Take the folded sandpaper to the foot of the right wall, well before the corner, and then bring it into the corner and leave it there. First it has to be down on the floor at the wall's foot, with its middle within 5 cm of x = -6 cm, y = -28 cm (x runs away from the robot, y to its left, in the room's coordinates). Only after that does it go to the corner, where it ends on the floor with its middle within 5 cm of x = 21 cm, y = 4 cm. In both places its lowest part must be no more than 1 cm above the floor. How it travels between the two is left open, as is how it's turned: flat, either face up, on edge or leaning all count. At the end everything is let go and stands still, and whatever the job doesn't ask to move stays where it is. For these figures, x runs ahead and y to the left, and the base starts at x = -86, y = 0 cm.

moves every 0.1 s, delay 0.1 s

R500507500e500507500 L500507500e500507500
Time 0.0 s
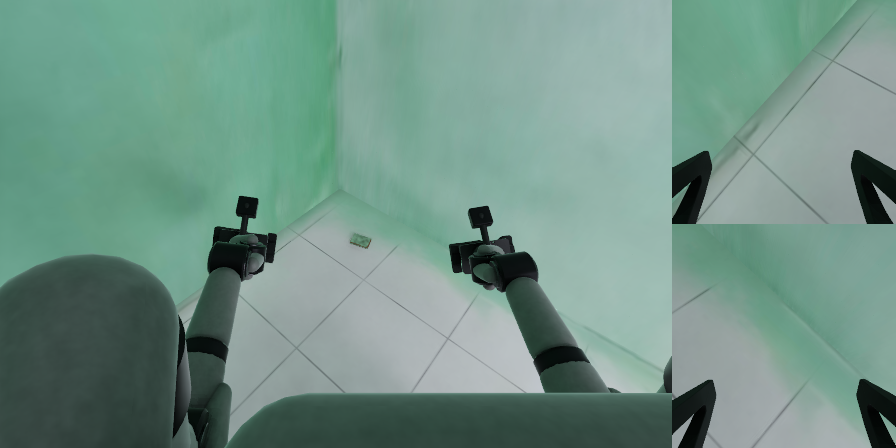C546 R583657383513566574598479502089e574604265 L445652387489564576598518499090e454603268

R499515499e500514499 L498513501e500514501
R499521499e500520499 L498518501e500519501
R499523499e500522499 L499521500e500521500
R499522499e500522499 L499521500e500522500
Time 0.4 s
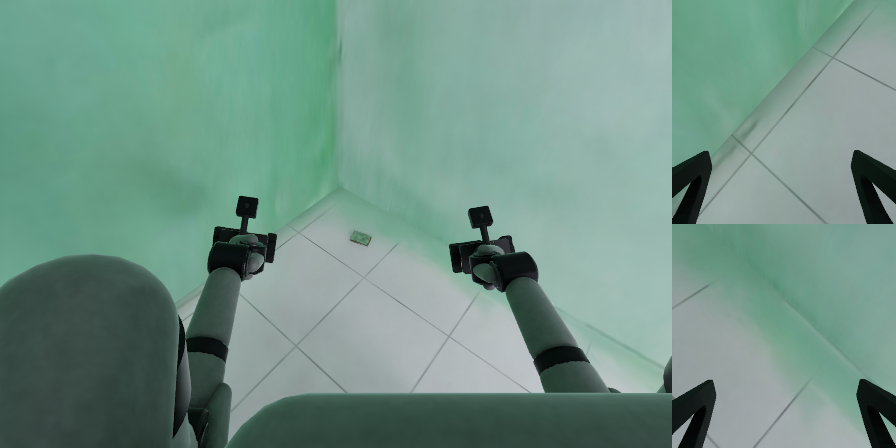C546 R583657383513566574598479502089e574603266 L445652387489564576598518499090e454603268

R499523499e500522499 L499521500e500522500
R500523499e500522500 L499521501e500522501
R500523499e500522500 L499520501e500522501
R499523499e500522500 L499521501e500522500
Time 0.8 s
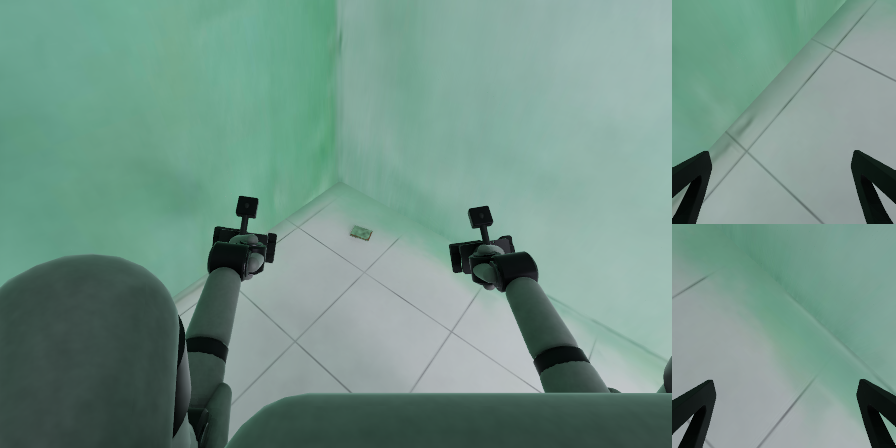C546 R583657383513566574598479502089e574603266 L445652387489564576598518499090e454603268

R499523499e500522500 L499521500e500522500
R500523499e500522500 L498521500e500522500
R500523499e500522500 L499521501e500522500
R499523499e500522500 L499520501e500522501
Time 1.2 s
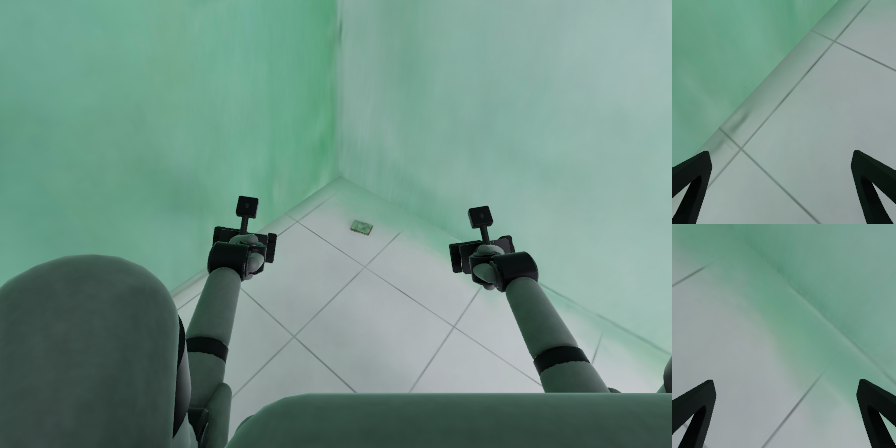C546 R583657383513566574598479502089e574603266 L445652387489564576598518499090e454603268

R499523500e500522500 L499521501e500522500
R500523500e500522500 L498521500e500522500
R500522499e500522500 L498521500e500522500
R500522499e500522500 L499521501e500522500
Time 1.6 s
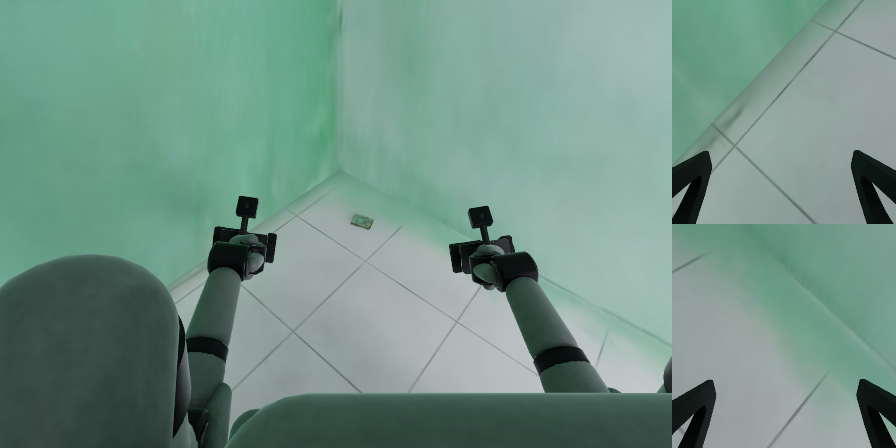C546 R583657383513566574598479502089e574603266 L445652387489564576598518499090e454603268

R500522499e500522500 L499520501e500521501
R500522500e500522500 L498521500e500522500
R500516500e500516500 L498515500e500516500
R499511500e500510500 L499509501e500510501
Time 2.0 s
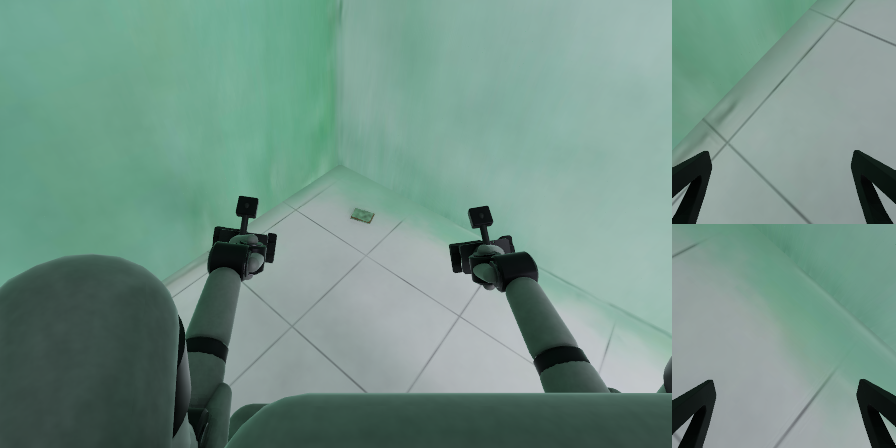C546 R583657383513566574598479502089e574603266 L445652387489564576598518499090e454602268

R499506500e500506500 L499504501e500505501
R500505499e500505499 L499504500e500505500
R499504500e500506499 L500503501e500506500
R498505500e500507500 L500503501e499507500
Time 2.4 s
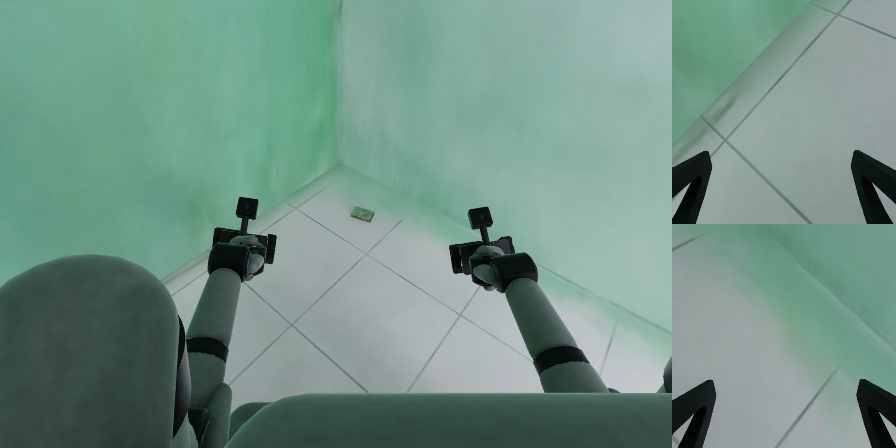C546 R583658383513566574598479502089e574603266 L445653387489564576598519499090e454603268

R499505500e500507500 L499503501e499506500
R499504500e501505500 L499503501e500505500
R499505500e501505500 L499503501e500505500
R499505500e501506500 L499504500e499506500
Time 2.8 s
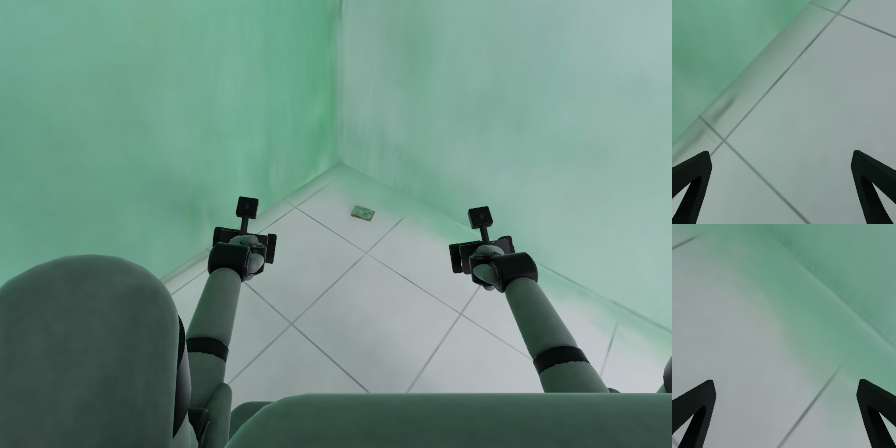C546 R583658383513566574598479502089e574604266 L445653387489564576598519499090e455603268

R499505500e501507499 L500503501e499507500
R499505500e500507499 L499503501e499507500
R499504500e500505499 L499504500e500505500
R500504499e500505499 L498503500e499505500
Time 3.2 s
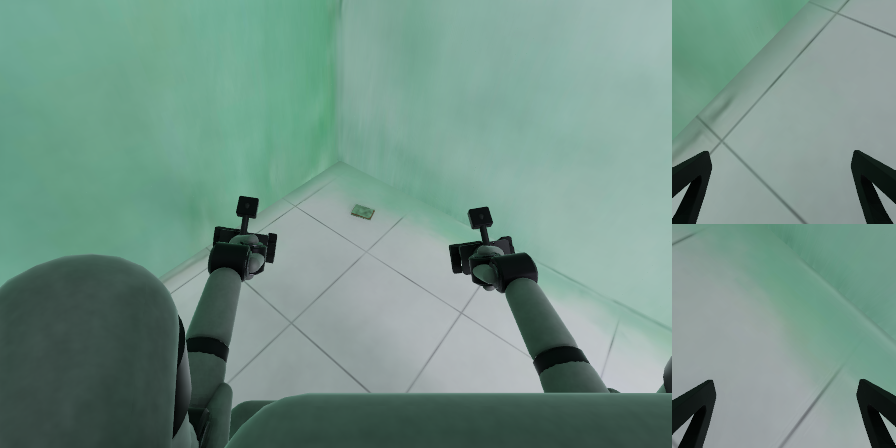C546 R583658383513566574598479502089e574603266 L445653387489564576598519499090e455603268

R499503500e500505499 L498503500e499505500
R499503500e501505500 L499502500e499505500
R499502500e501505500 L499501501e499505500
R499502500e501505499 Le499504500
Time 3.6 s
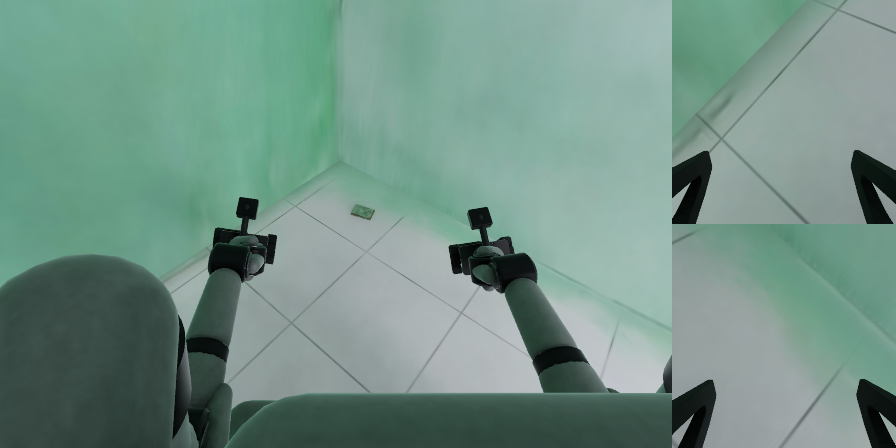C546 R583658383513566574598479502089e574603265 L445653387489564576598519499090e455603268

Re501505499 Le499505500
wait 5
R500504492499496501500 L501502488499500499500
R501508484499492502500 L502503476498501498500
R503513475498490503500 L504506465497502497500
R504516470497489503500 L501511458495502497500
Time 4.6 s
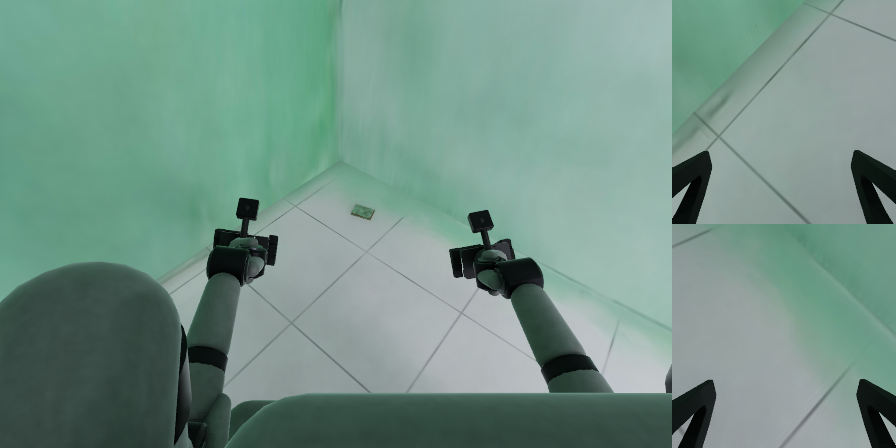C546 R582659381507566575598481508089e575604263 L446651384491563577599517498090e455604265

R503513473497490502500 L502510461496501497500
R503512474497490502500 L503507463496501497500
R501512474498489503500 L504506461496502496500
R503512474498489503500 L503507462496502497500
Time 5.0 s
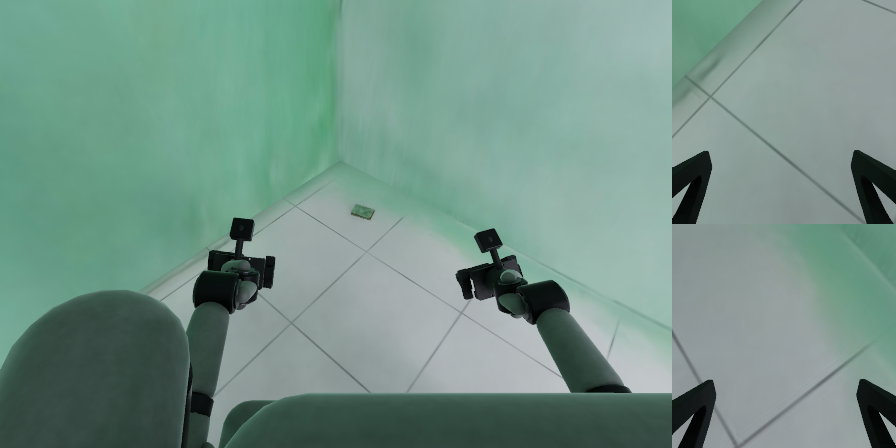C546 R582664370491569572596487525089e583603253 L448653368496567574599512495090e452607250

R503514472497489503500 L503509461496502497500
R501512473497489503500 L506507461496502496500
R502511474497489502500 L504506462496502497500
R501511475497489503500 L505507464496502497500
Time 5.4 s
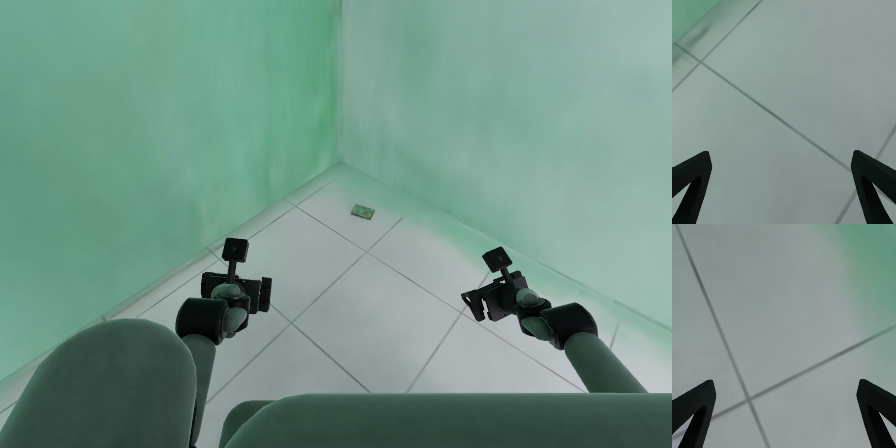C546 R583668360477570567591492540089e590601246 L449654354500570571600507493090e451607237

R502510478498491503500 L505507467496502497500
R502509481498493502500 L505506471497502497500
R501509483498494501500 L504505477497502498500
R501508487498496501500 L503503484
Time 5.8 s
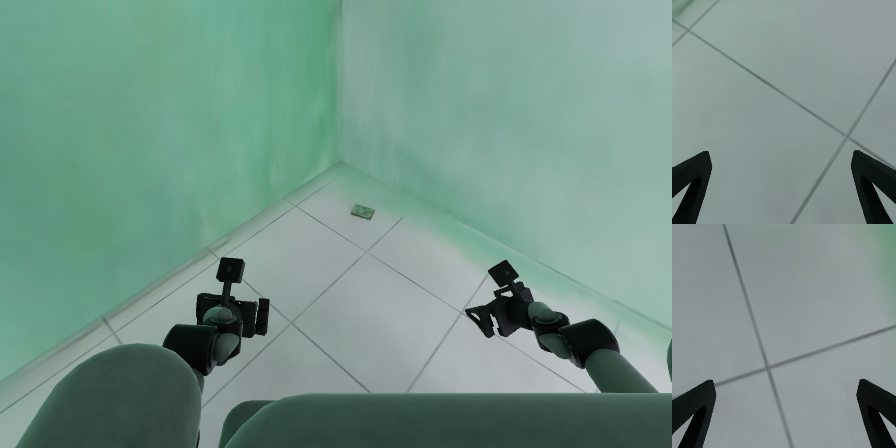C546 R583671353466570563586496551089e594598242 L450656343505572569600503491090e451606227

R502506490499497501500 L503502487
R501505491499497501500 L502502488499501499500
R502506491499497501500 L503503488
R501505491499497501500 L503502490499501499500
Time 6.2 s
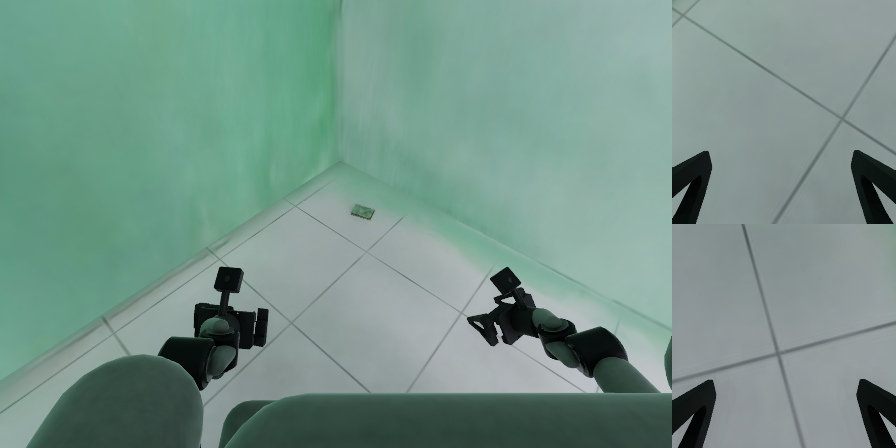C546 R583672349462570560583498555089e595597241 L450656338506573568599502490090e451606223

R502505492499497500500 L503501491
R501504492499498500500 L502502491499501499500e492496494
R501504493499498501500 L503502491e490496494
R500504494 L499500494
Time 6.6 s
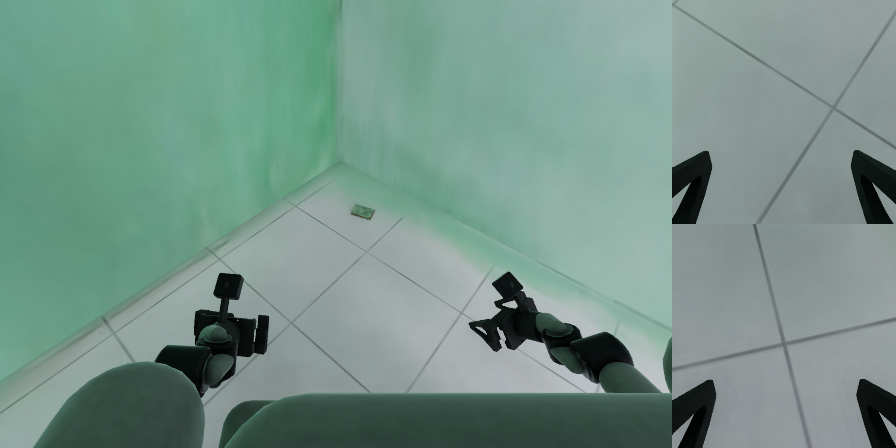C546 R583673347460570559582498558089e596597240 L451657335508574567599499489090e450605221

R501502497 L499500497
R501502498
R501502498
R501502498
R501502498
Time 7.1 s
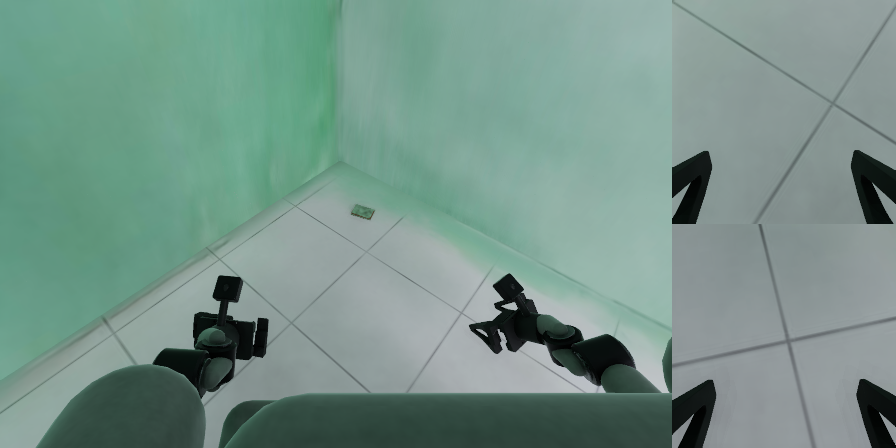C546 R583674346458570558581499559089e596597240 L451657333508574566599499488090e449604220

R501502498
hold
hold
hold
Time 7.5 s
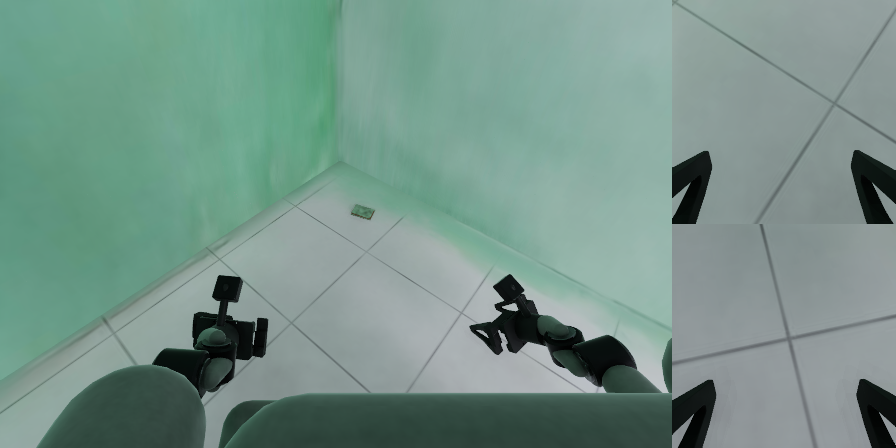C546 R583674346458570558581500559089e596597240 L451657333508574567599500489090e449604220

hold
B505498504
B509496509
B514495513
B517493514
B518493514
B518493514
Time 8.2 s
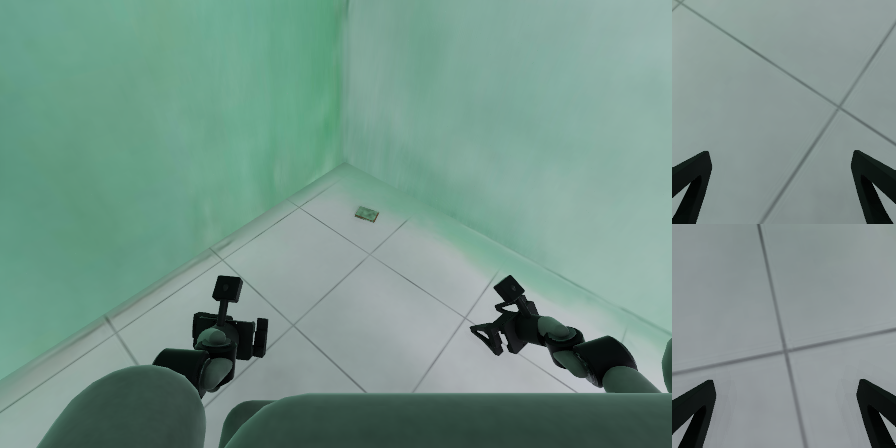C546 R583674345458570558581500559089e596596239 L451657333508574567599500489090e449604219

B518493514
B518493515
B518493515
B518493515
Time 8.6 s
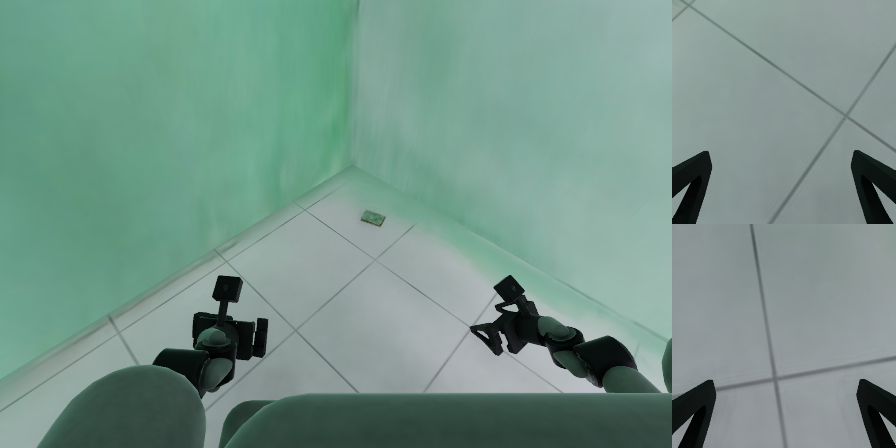C546 R583674345458570558581500559089e596596239 L451657333508574567599500489090e449604219

B518492515
B518492514
B518492514
B518493515
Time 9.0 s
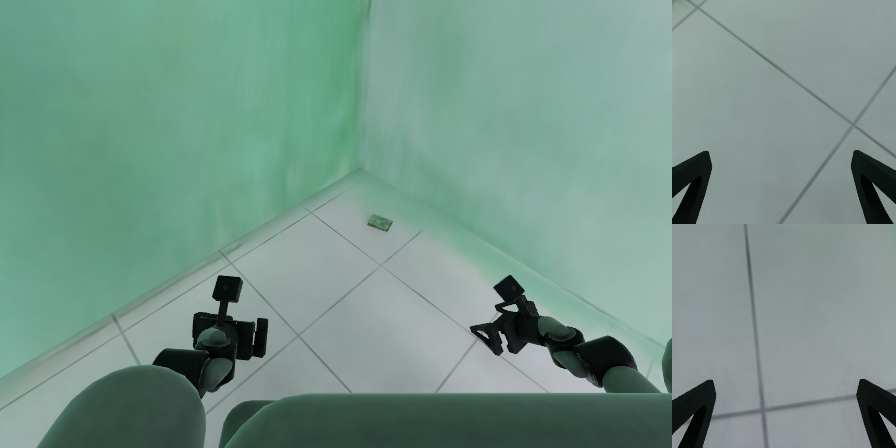C546 R583674345458570558581500559089e596596239 L451657333508574567599500489090e449604219

B518493515
B518493515
B518493514
B518493514
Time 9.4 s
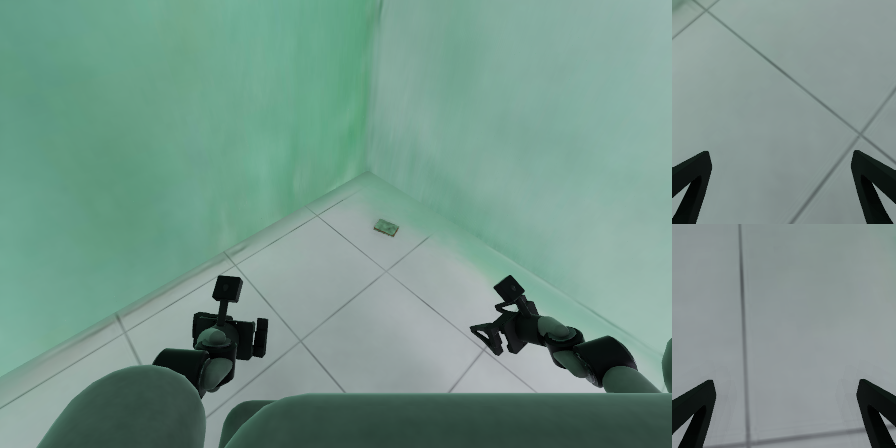C546 R583674345458570558581500559089e596596239 L451657333508574567599500489090e449604219

B518493514
B518492515
B518492515
B518492515
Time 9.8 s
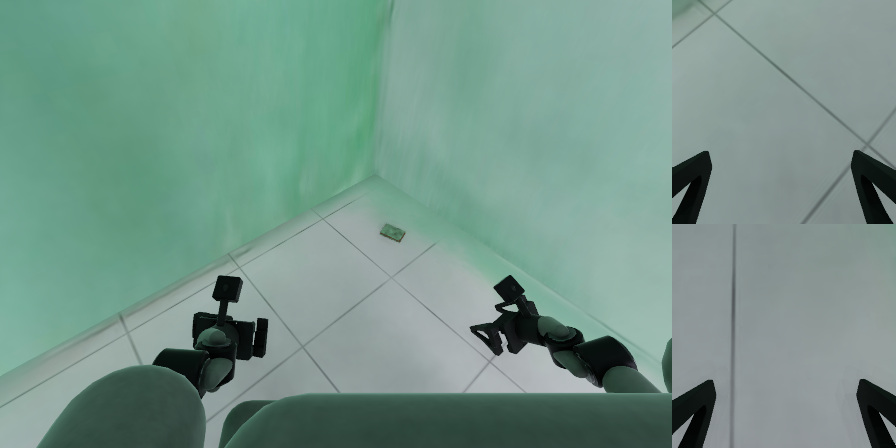C546 R583674345458570558581500559089e596596239 L451657333508574567599500489090e449604219

B518493515
B517493514
B517493514
B517493515
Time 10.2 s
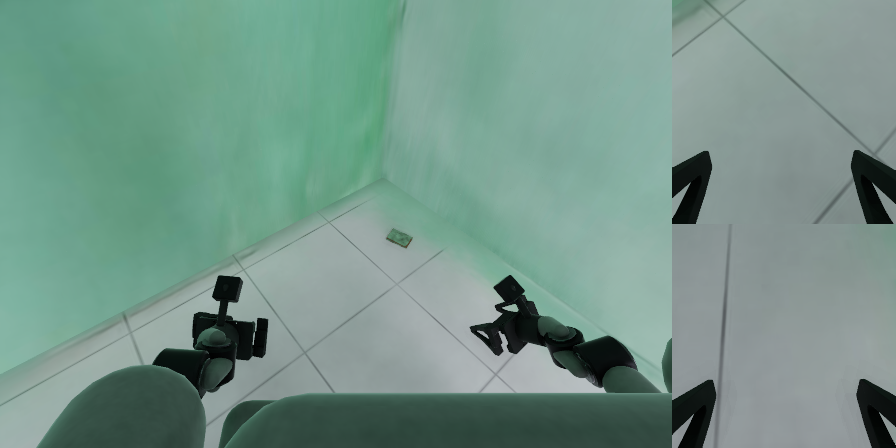C546 R583674345458570558581500559089e596596239 L451657333508574567599500489090e449604219

B518492515
B518492515
B518492514
B518493514
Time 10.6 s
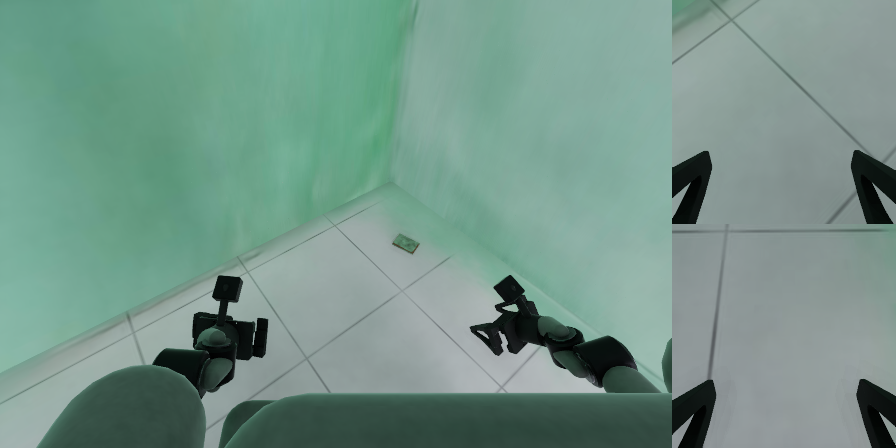C546 R583674345458570558581500559089e596596239 L451657333508574567599500489090e449604219

B518493514
B518493515
B518493515
B517492515
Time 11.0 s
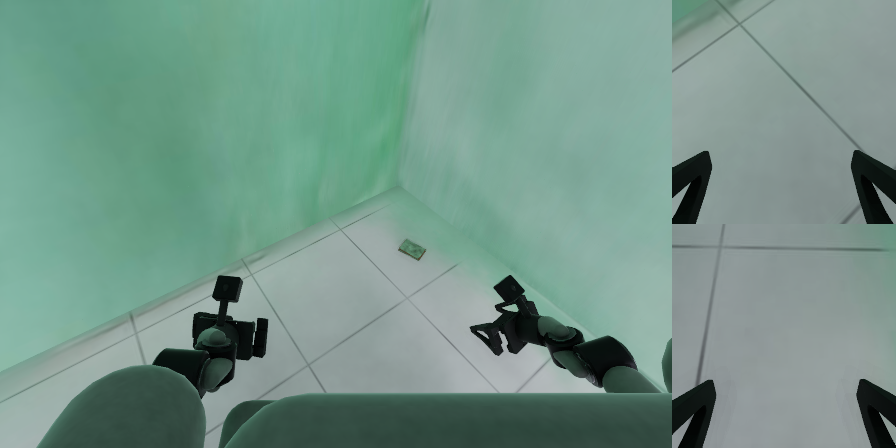C546 R583674345458570558581500559089e596596239 L451657333508574567599500489090e449604219

B517492514
B517492514
B518493514
B518493515
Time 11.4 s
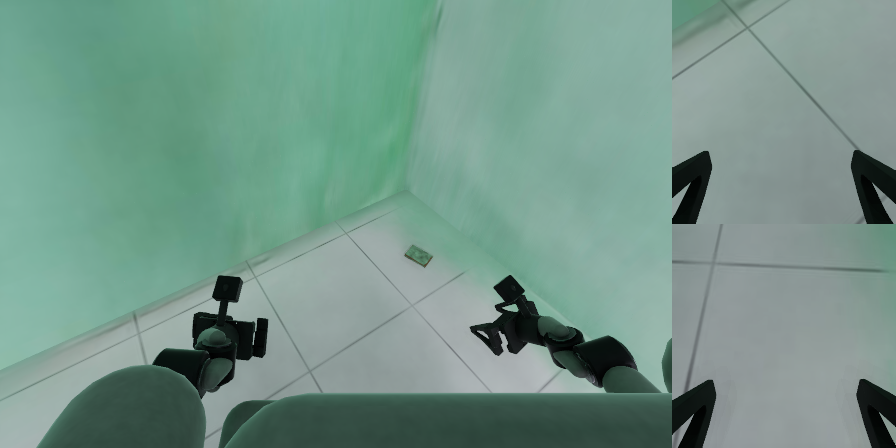C546 R583674345458570558581500559089e596596239 L451657333508574567599500489090e449604219

B518493515
B518492515
B518492515
B518492515
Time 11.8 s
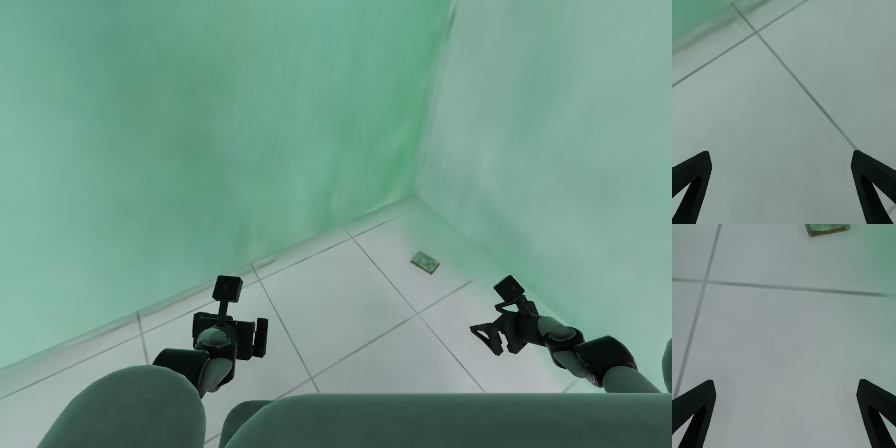C546 R583674345458570558581500559089e596596239 L451657333508574567599500489090e449604219

B517493514
B517493514
B517493514
B518493515
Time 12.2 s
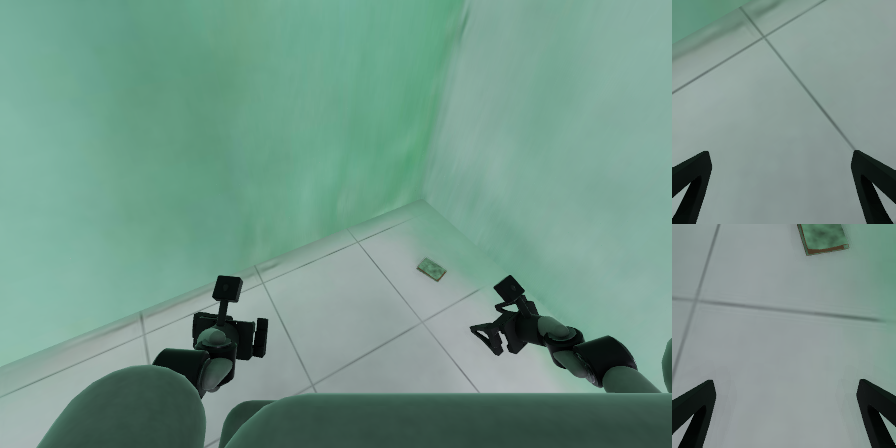C546 R583674345458570558581500559089e596596239 L451657333508574567599500489090e449604220

B518492515
B518492515
B518492515
B517493514
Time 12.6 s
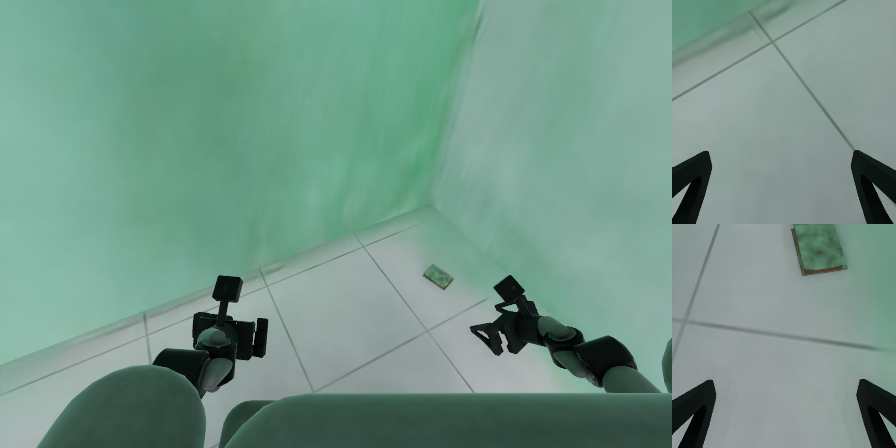C546 R583674345458570558581500559089e596596239 L451657333508574567599500489090e449604219

B517493514
B517493514
B518493515
B518493515
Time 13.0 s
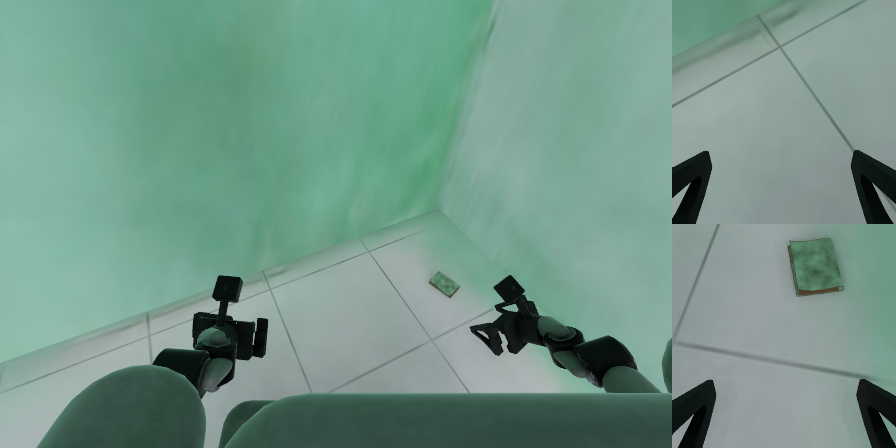C546 R583674345458570558581500559089e596596239 L451657333508574567599500489090e449604219

B518493515
B518493515
B518494514
B518494514
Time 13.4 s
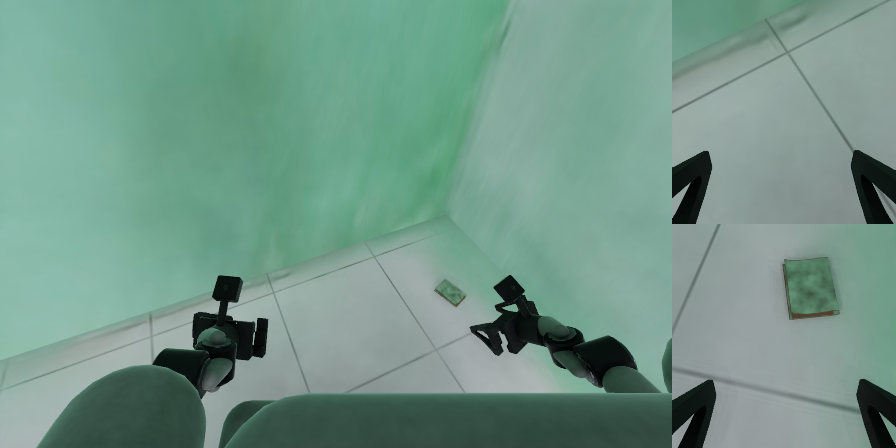C546 R583674345458570558581500559089e596596239 L451657333508574567599500489090e449604219

B518494514
B518494515
B519494515
B519495515
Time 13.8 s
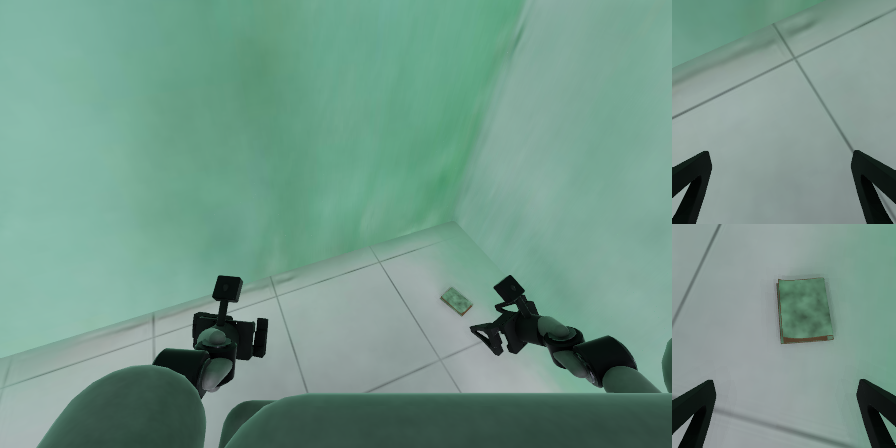C546 R583674345458570558581500559089e596596239 L451657333508574567599500489090e449604219

B519495515
B518495514
B518494514
B518494515
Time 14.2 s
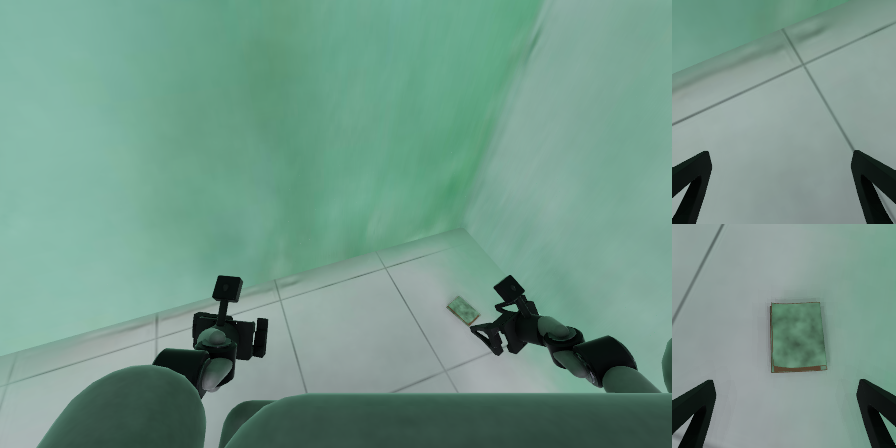C546 R583674345458570558581500559089e596596239 L451657333508574567599500489090e449604219

B514496510
B509498506
B505499502
hold
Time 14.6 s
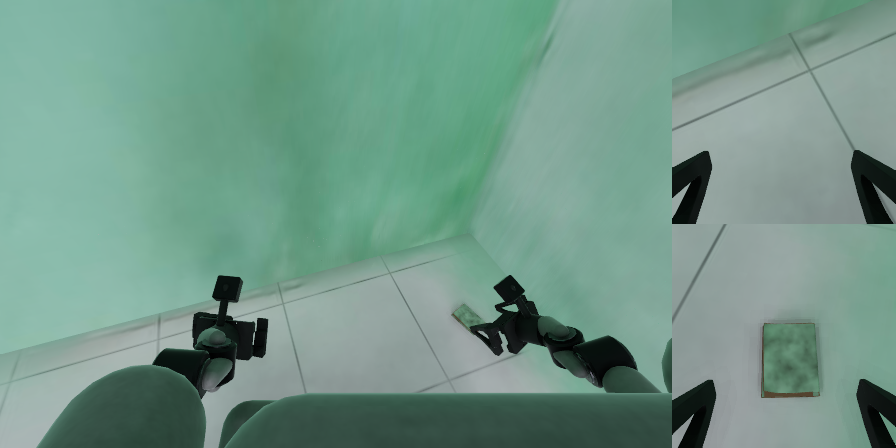C546 R583674345458570558581500559089e596597239 L451657333508574567599500489090e449604219

hold
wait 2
R495508508
R491513514
R487512518
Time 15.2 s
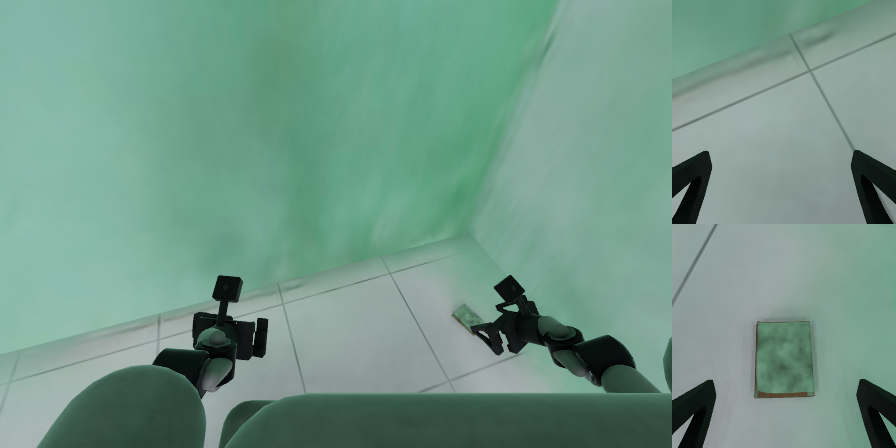C546 R584676347459571557581500558089e596597241 L451657333508574567599500489090e449604219

R489507516501500500500
R495508511
R497509507
R497510505
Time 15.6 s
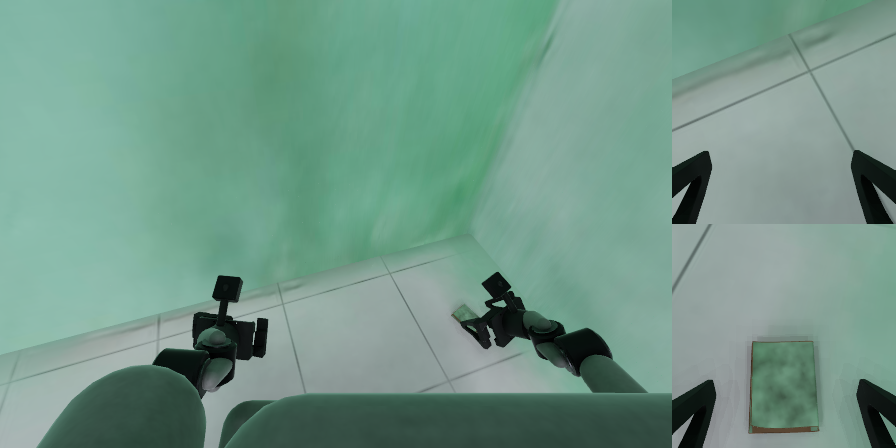C546 R581680351459571557581500558089e592599247 L451657333508574567599500489090e449604219

R496508505
R496506506
R496507505
R496506503
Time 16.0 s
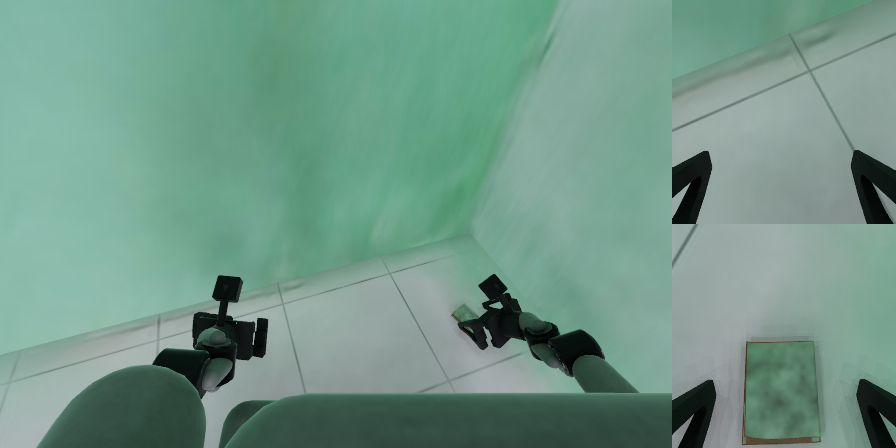C546 R580683352459571557581500558089e591600249 L451657333508574567599500489090e449604219

R496504502
R497504502
R497503502500499500460
R497502502500499500460
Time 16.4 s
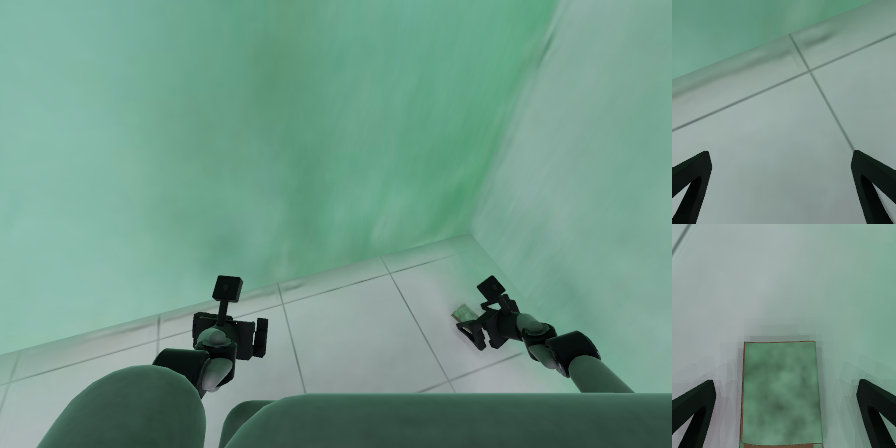C546 R580684353459571558581500558089e590600250 L451657333508574567599500489090e449604219

R497501502500499500466
R497501501500500500487
R497502500500500500492
R497502500500500500492
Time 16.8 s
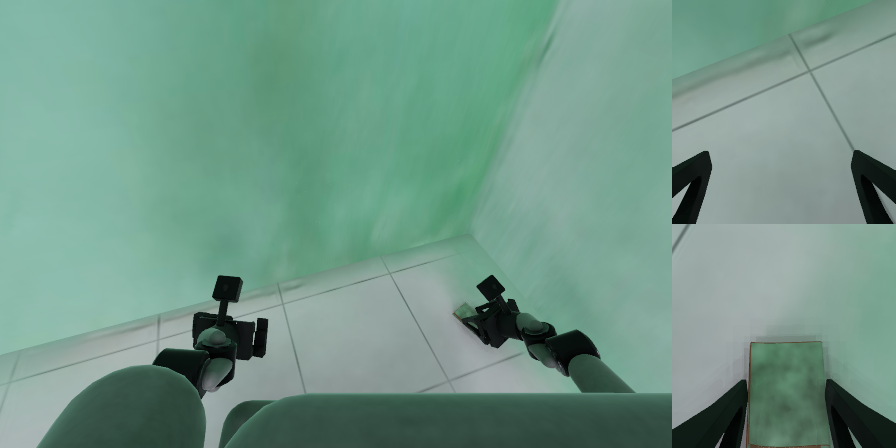C546 R580685353459571557581500558048e590600251 L451657333508574567599500489090e449604219

R498502500500500500493
R499501500
R498501500
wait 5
R504488496
R508475492
R521480481500505499490
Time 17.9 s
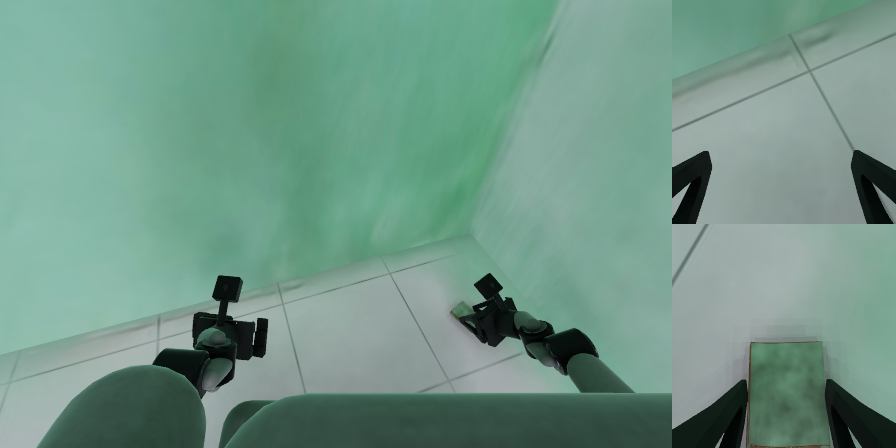C546 R578681353458570557581500559048e590600248 L451657333508574567599500489090e449604219

R533492472499512498490
R524502471498511499490
R521506470497510500490
R524502472499512500490
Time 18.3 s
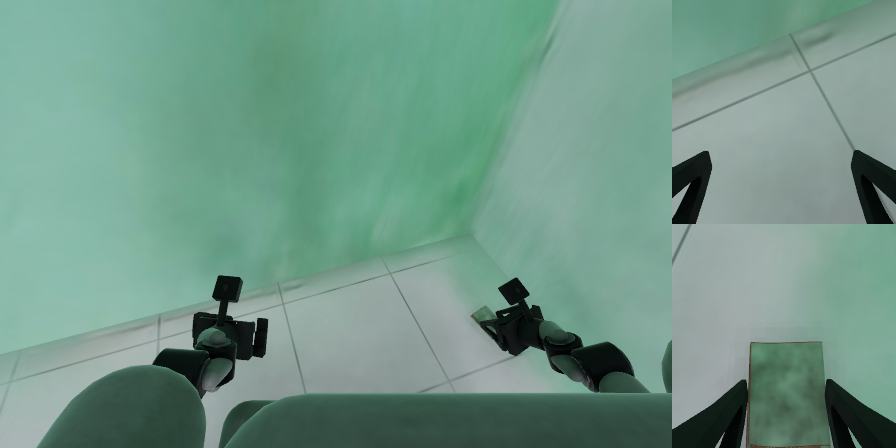C546 R587676344466570563588499548048e594598237 L451657333508574567599500489090e449604219

R528502474500512499490
R525505471499512500490
R525504470499513501490
R524503472499512500490
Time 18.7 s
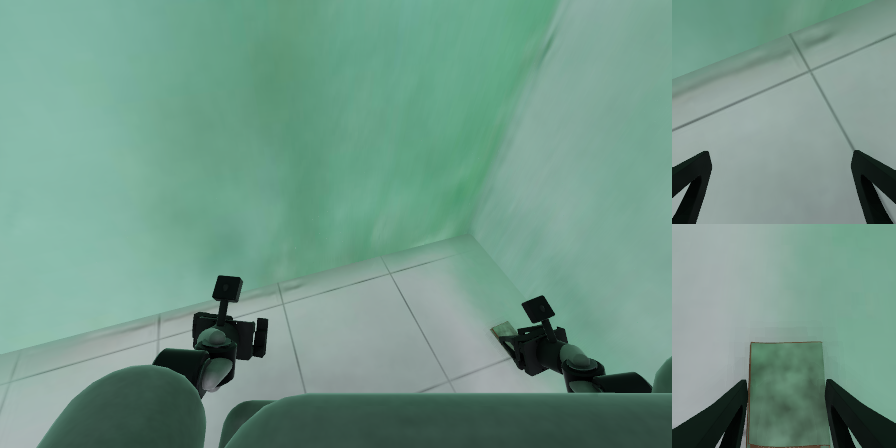C546 R597676334477570568595499533048e592598227 L451657333508574567599500489090e449604219

R523503473499512500490
R523502472500513501490
R524502473500512500490
R523503472499512500490
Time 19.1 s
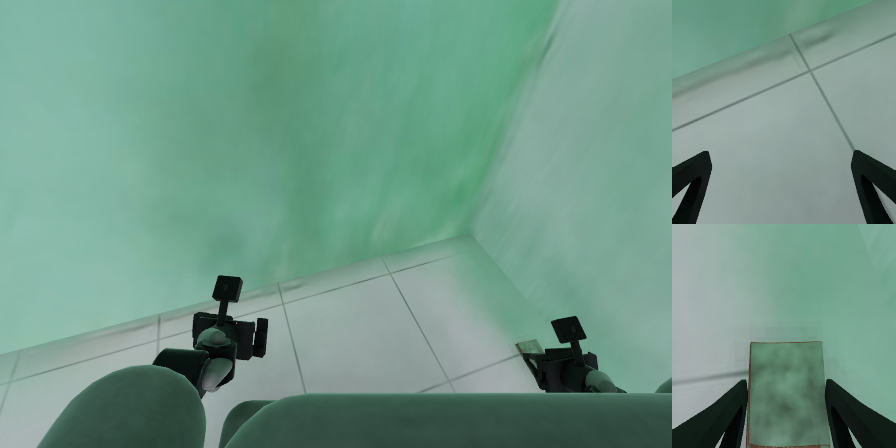C546 R607677324489570570599499516048e588598218 L451657333508574567599500489090e449604219

R524501473500513501490
R524501474500513500490
R521506477500511500490
R518507483500509501490
